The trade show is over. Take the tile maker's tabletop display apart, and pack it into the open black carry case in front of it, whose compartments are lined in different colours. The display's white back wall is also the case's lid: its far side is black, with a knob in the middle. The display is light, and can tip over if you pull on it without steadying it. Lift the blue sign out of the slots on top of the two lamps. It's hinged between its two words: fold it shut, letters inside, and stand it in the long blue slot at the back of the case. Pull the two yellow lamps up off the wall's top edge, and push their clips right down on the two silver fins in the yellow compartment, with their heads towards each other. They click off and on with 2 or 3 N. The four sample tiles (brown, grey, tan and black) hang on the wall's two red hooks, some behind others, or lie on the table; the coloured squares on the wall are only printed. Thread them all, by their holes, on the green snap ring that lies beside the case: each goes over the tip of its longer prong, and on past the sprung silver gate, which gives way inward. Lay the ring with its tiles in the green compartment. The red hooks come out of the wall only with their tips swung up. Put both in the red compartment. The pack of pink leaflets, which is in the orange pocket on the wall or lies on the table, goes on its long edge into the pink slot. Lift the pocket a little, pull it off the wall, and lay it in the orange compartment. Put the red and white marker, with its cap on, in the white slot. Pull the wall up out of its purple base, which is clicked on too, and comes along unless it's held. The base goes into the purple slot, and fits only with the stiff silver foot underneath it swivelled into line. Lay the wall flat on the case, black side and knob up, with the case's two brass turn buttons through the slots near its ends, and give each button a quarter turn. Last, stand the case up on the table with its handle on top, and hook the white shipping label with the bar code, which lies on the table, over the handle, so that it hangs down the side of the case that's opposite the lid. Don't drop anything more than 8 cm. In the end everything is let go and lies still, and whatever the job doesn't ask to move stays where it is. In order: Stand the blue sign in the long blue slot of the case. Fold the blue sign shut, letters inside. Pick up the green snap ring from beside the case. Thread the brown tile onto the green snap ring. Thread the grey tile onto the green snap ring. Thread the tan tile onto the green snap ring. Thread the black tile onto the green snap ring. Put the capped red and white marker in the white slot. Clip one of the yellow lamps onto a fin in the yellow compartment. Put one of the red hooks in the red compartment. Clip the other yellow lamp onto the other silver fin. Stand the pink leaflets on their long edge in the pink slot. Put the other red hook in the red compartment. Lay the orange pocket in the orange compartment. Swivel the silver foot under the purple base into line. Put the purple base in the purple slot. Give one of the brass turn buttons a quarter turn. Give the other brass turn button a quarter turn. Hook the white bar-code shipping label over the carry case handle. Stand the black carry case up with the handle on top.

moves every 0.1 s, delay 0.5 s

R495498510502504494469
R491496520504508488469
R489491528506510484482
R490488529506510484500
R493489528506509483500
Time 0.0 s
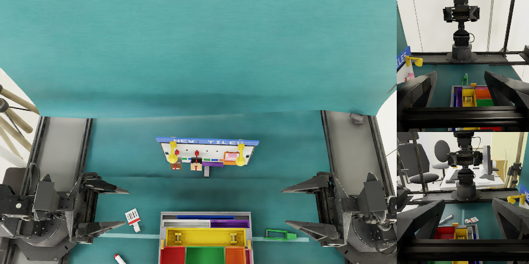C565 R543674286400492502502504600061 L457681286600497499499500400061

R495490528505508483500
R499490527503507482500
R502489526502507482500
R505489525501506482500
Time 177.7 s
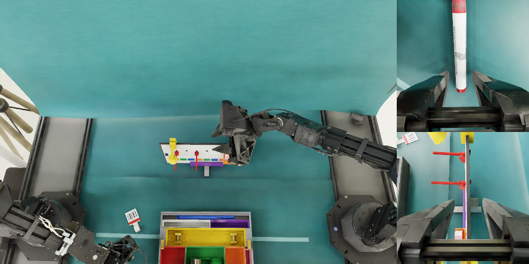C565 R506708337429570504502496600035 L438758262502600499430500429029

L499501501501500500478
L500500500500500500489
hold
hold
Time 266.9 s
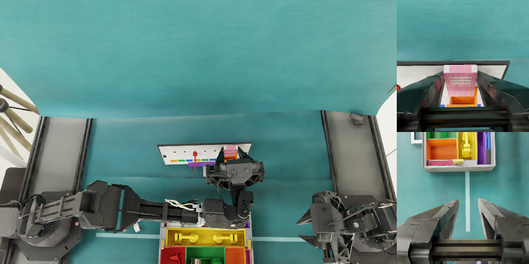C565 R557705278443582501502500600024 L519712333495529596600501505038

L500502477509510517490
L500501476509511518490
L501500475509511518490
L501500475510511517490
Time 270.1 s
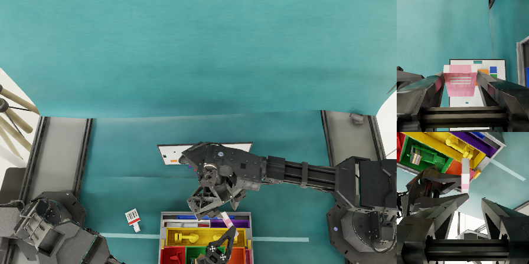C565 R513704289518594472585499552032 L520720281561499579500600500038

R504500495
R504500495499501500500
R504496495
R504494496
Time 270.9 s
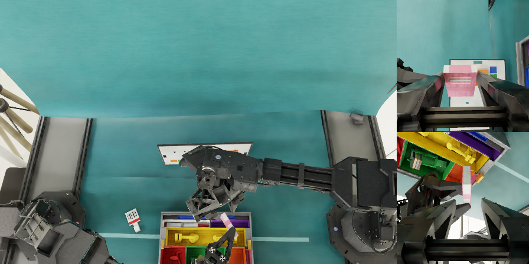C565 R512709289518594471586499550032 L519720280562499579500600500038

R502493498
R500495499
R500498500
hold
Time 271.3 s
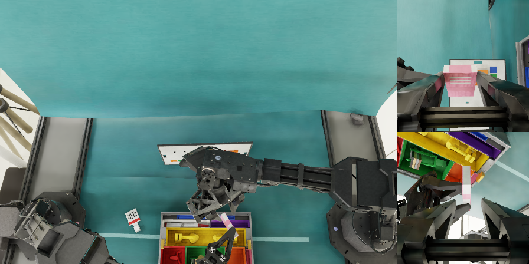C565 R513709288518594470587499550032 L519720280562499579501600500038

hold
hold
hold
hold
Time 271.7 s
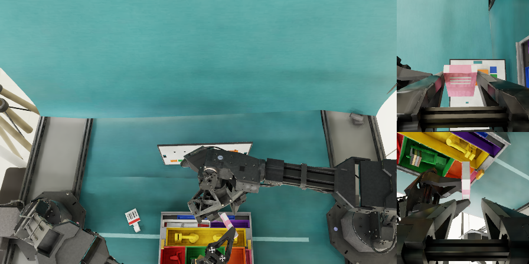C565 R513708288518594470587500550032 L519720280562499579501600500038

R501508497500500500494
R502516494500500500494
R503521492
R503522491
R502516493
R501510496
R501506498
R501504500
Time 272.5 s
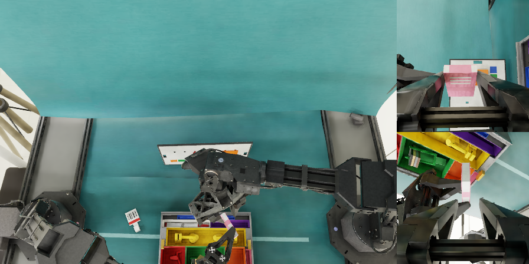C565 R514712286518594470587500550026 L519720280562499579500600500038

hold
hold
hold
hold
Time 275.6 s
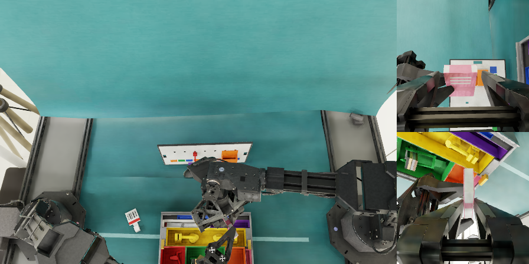C565 R515717284517594470587500550011 L519720280561499579500600500053

R510507486507509502490 L475483516487494498500
R510508484508509503490 L476482517487494497500
R510509482508510503490 L475483517486494498500
R511511483509512503490 L473484518485493498500
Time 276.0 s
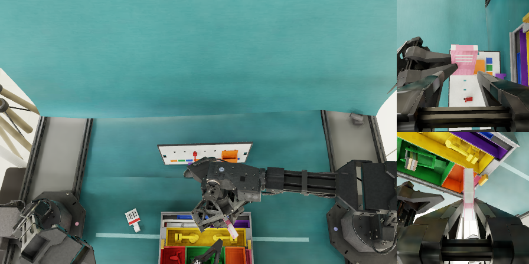C565 R515717284517594470587500550011 L509717271560503580502600494041

R510510485508510502490 L476485516487494499500
R511510484509510502490 L476484517486494498500
R512512483510511502490 L474484519485494498500
R511511484509510502490 L477486517487494498500
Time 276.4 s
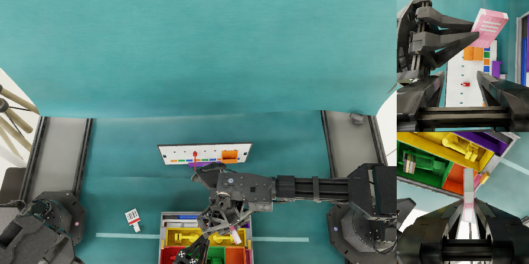C565 R518718279512596476592499540011 L500711276555514582507598479041

R511511484509509502490 L476486518487493499500
R512512484510511502490 L474486518486493499500
R511511486509510502490 L477487517487494499500
R513513483510510502490 L477487518486494499500
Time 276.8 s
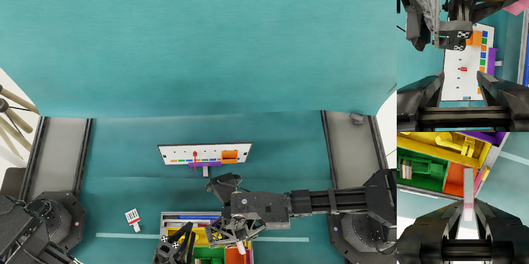C565 R522721273506599486596498526011 L491703280551527582512592462041

R515516481511513502490 L476486520483493499500
R511513486508509501490 L484491516488495500500
R506521491506505501490 L489496516487494500500
R503531497505504500490 L491499517485494500500
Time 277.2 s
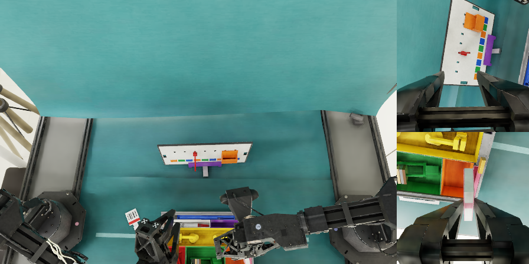C565 R526724267502600496599499514011 L481696286546539580520583448041

R502526499504503500490 L495500520481492499500
R503519499502501498490 L499500521480492498500
R502511502 L504502521479492497500
R501510502 L507503520479492496500
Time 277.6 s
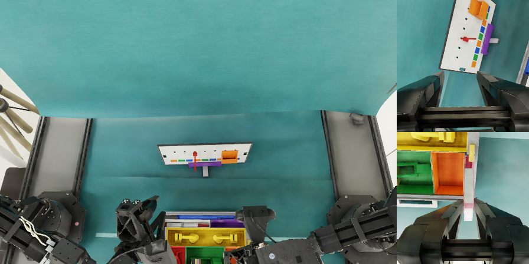C565 R530728262499600505600501502011 L474690291542552575527571435041

R502510503502500497490 L511505519479492496500
R501509502 L513506519479492496500
R501507502 L514506519479492496500
R501504501 L514506520479492496500
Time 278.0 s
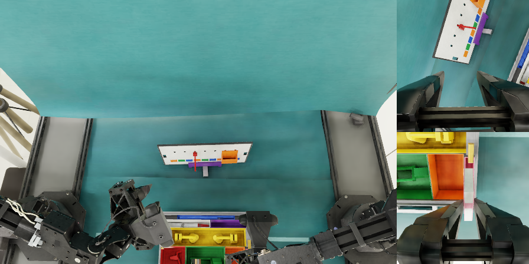C565 R530732261497600507600503500011 L471689298537567564537553423041

R500502501 L515506520479492496500
L516507520479492496500
L517509520478492496500
L517510521478492496500
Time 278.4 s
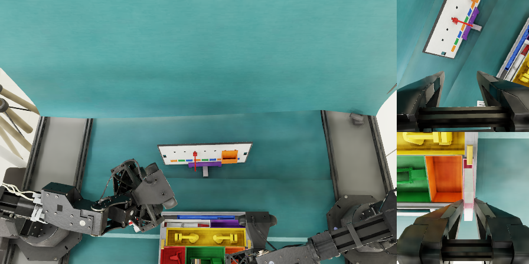C565 R531734261499600508600501500011 L472690305535580549548530417041

L517510522478492496500
L518510521479493496500
L518508522479492496500
L517509523478492496500
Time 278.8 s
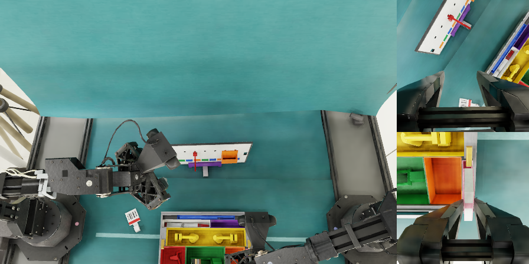C565 R531734261500600509600500500011 L474690311536588531558505419041

L516509524478492495500
L516509524478492495500
L516508524478492495500
L516508523478492495500
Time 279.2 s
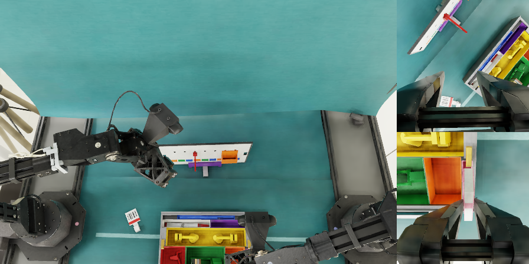C565 R531734261500600509600500500011 L477692318538592512565482427041

L516508524478492495500
L516507525478491495500
L515507525478491494500
L515507526478491494500
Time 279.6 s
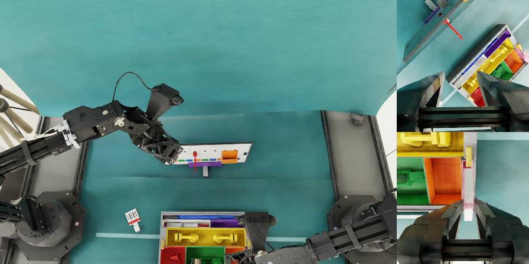C565 R531734261500600509600500500011 L480693325543590492571461441041

L515507526478492494500
L515507527479492494500
L516514527479491494500
L517520526479491494500
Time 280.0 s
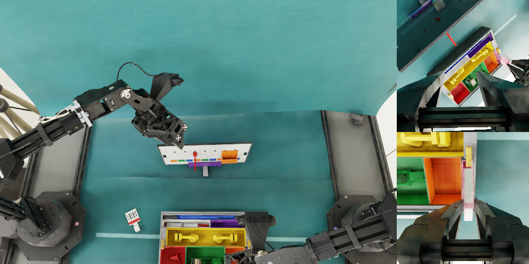C565 R531734261500600509600500500011 L483695331549583474574445462041

L518530521485493495500
L517537515491495496500
L517541510496497497500
L515547507497499498500
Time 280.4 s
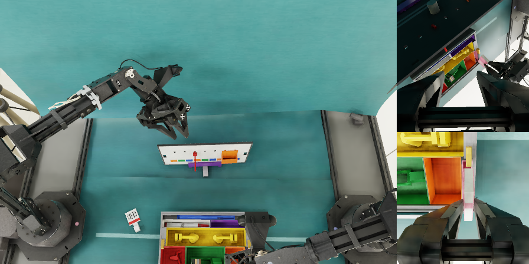C565 R531734261500600509600500500011 L487697338556572460574434484041

L514545505
L513540502
L512534501
L509524501
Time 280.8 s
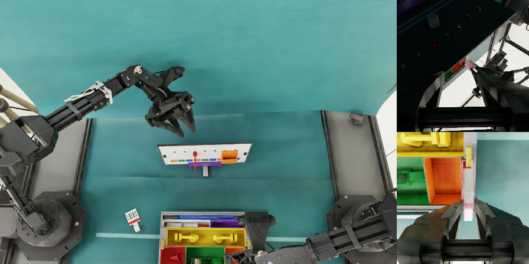C565 R531734261500600509600500500011 L491707343561565455572430497041

L507521502
L506520502
L506521501
L506519500
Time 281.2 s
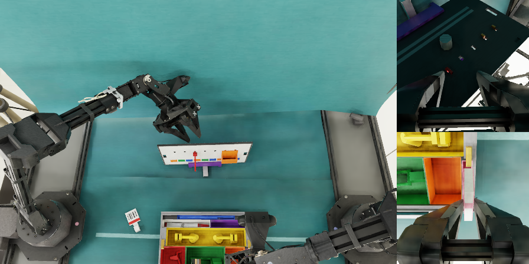C565 R531734261500600509600500500011 L494718345561564454572430498041

L506517500
L505517501
L505517501
L505516502
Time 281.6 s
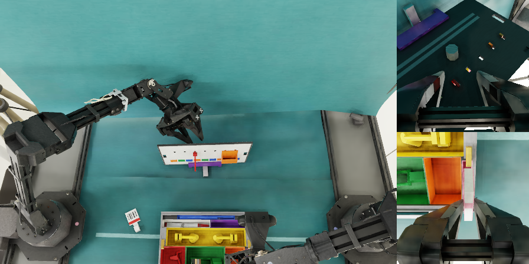C565 R531734261500600509600500500011 L496723345561564454571430498041

L505513501
L504510501
L504508501
L504508501
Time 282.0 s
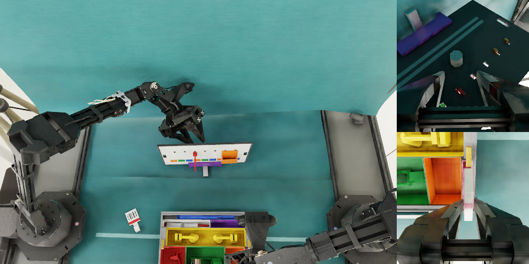C565 R531734261500600509600500500011 L497726345561564454571430498041

L504507501
L504507501
L502505501
L501502501
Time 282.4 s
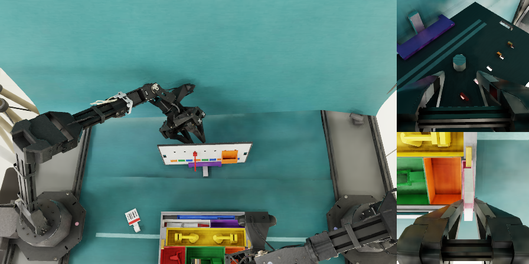C565 R531734261500600509600500500011 L497728345561564454572430498041

hold
hold
hold
hold
R500500499499503496490
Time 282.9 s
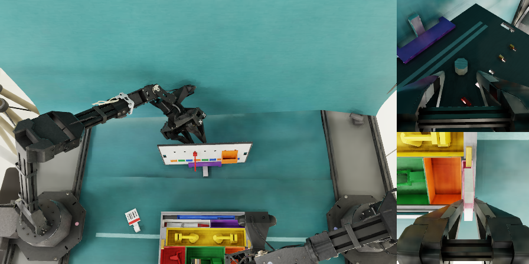C565 R531734261500600509600500500011 L498729345562563454571429499041

R500501498498505492490
R500501499498505493490
R500501501499503497490
R500503501
R500507501
R500507501
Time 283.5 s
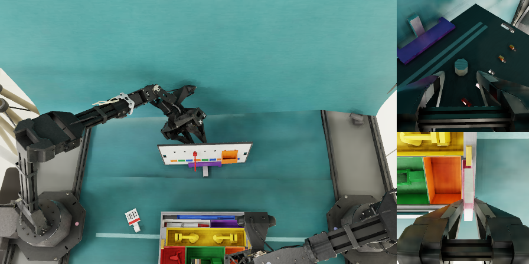C565 R531734260504600508600496498011 L498729345562563454571429499041

R502505501
R503504502
R504504502
R504504502
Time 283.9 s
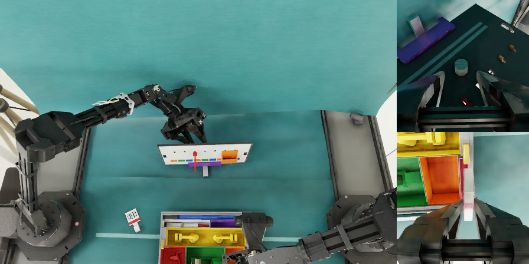C565 R530735260506600507600494496011 L498729345562563454571429499041

R504504502
R503502502
R502502501
R501501501
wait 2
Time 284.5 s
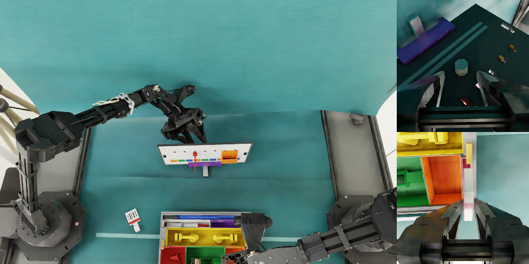C565 R530736260506600507600495496011 L498729345562563454571429498041

hold
hold
R501501501
R501501502500501499490
R501501502
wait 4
R501503500
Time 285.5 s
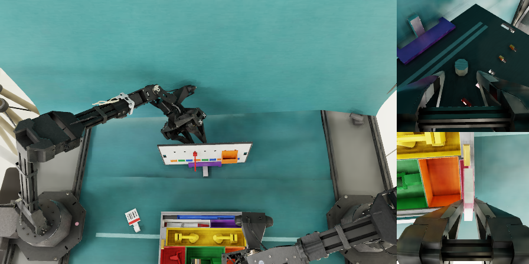C565 R530736261507600507600494495011 L498729345562563454571429498041

R501506499
R501505499
R501506500497499499490
R501506499494499499490
R501506500491499500490
R502506500489500500490
R501505501488500500490
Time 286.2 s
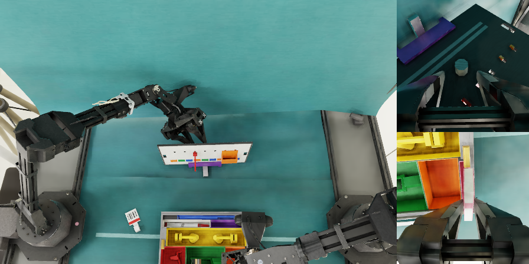C565 R531737261507600507600493494011 L498729345562563454571429498041

R501503501488500500490
R501502502488500501490
R501502501489500501490
R501503501491500501490
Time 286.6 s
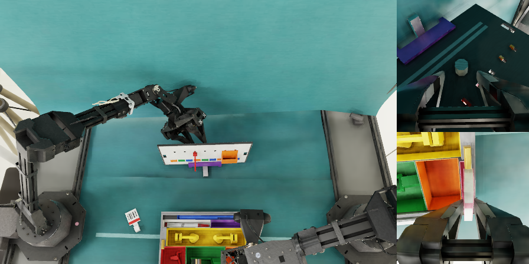C565 R531740262508600498600492495011 L498729345562563454571429498041

R501504501493500501490
R501503500496500501490
R501505500497500500490
R500507499497500500490
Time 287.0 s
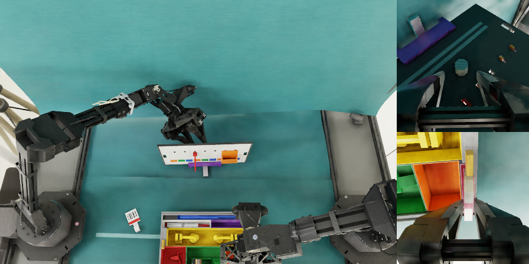C565 R531741263508598484600491497011 L498729345562563454571429498041

R501506499
R501506500498500501490
R501508500498500500490
R501507500
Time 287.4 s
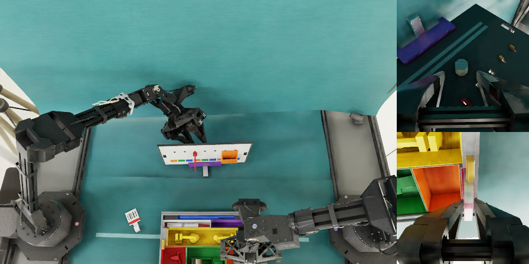C565 R531742263508597478600491497011 L498729345562563454571429498041

R501504499
R501502499
hold
hold
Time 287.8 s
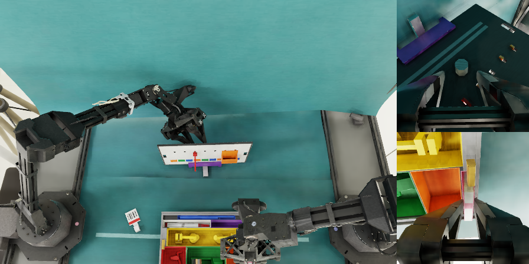C565 R531744263508597475600491497011 L498729345562563454571429498041

hold
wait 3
R500501499499499500514
R501501500499499500512
R500500499500500500508
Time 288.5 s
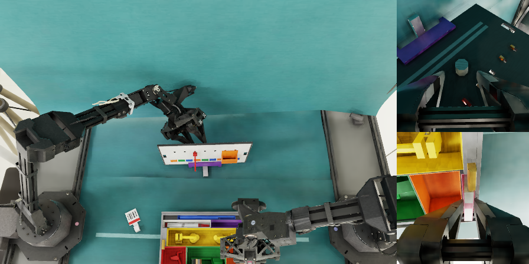C565 R531745263508596475600491497011 L498729345562563453571429499041

R498498500
R498499500
R498498500
R498498501
R498498501
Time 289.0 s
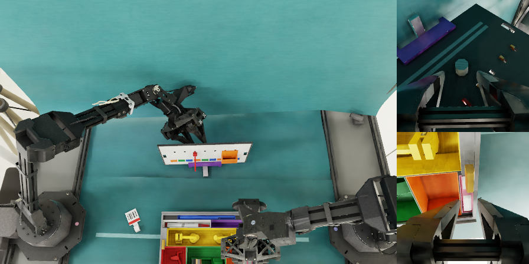C565 R531746263509596474599490497022 L498729345562563453571429499041

R498483500
R498469500
R498457500
R497453500
R497443500500499503511
R498434499500499503511
R498429500500500502506
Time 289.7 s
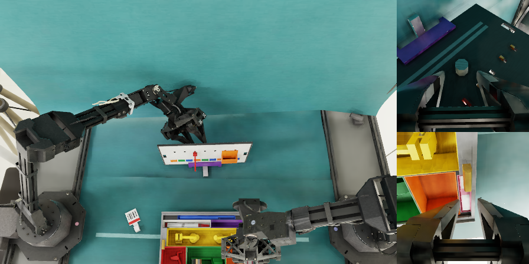C565 R532742263510596474599489496022 L498729345562563453571429499041

R498427500
R496430505504499502500
R494432509508499502500
R489448517514499503500
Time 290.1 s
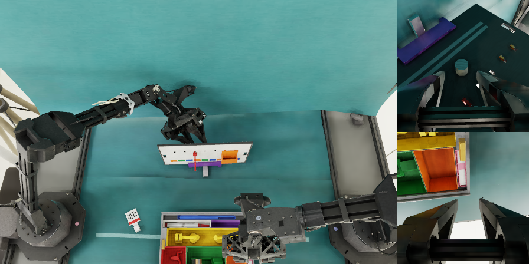C565 R532725263509596474599489497032 L498729345562563453571429499041

R486464521519498502500
R483481523522498502500
R482490523523498501500
R482494524524498502500
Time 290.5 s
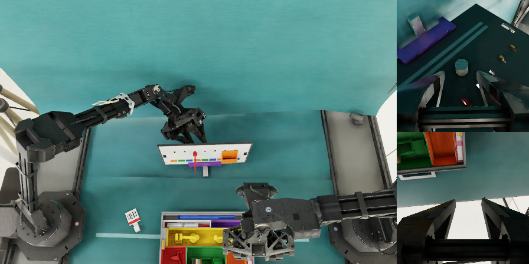C565 R530702265509597478599490496032 L498729345562563453571429499041

R482496525524498501500
R482497525524499502500
R481497525524499502500
R481496525524498502500
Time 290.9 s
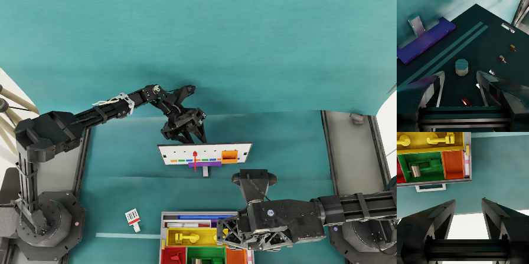C565 R525693273508600502600492496032 L498729345562563453571429499041

R481495525524498502500
R482495525524498502500
R482495526524498501500
R481495525525498502500
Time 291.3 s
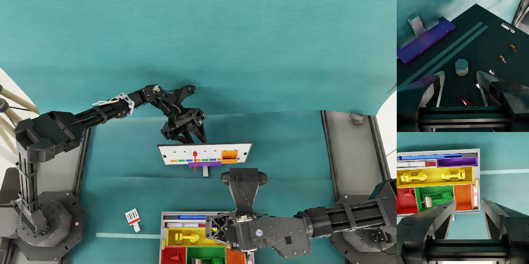C565 R520693282507595530600494496032 L498729345562563453571429499041

R481494525525498502500
R481494525524498502500
R481494525524498502500
R482494525525498502500
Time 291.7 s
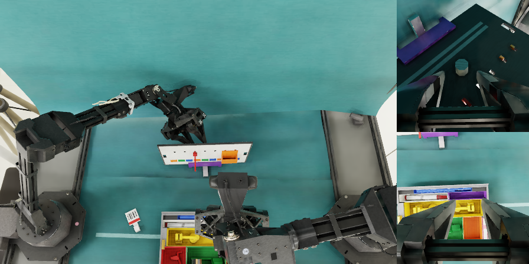C565 R514693291506583556600495496032 L498729345562563453571429499041

R483495525525498502500
R483497524525498501500
R483499525525498501500
R483505526525499501500
